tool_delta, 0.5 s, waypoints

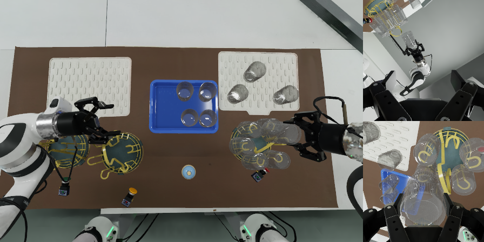R 355 559 27, -30 94 15, 21 22 -95, 69. L -190 537 65, 100 -3 8, -9 -53 84, 88. Camera 856, 2 99 12, 100 -2 0

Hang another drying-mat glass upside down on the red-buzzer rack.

R549532481485522514460 L500500500500500500499
